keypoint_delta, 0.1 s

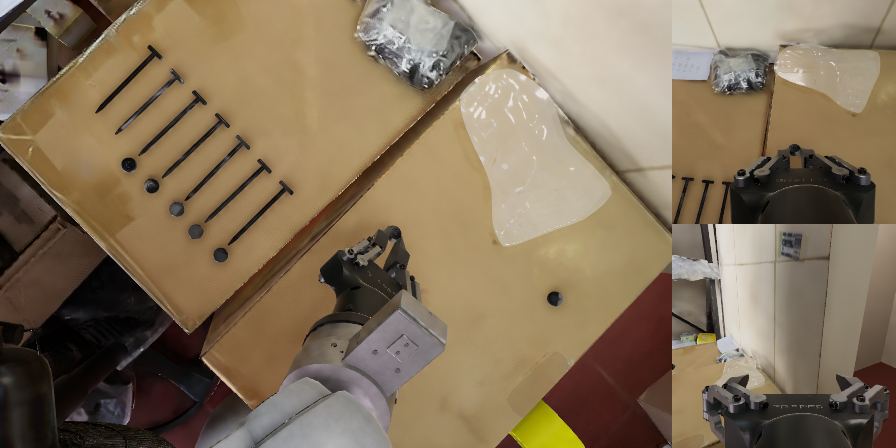R 482 524 -184, -25 25 93, 97 0 26, 102. L 134 637 -48, 34 85 41, 77 0 -64, 14. Camera 729, 12 99 -6, 99 -12 0

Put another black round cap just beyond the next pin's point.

L435505516496495513518495496
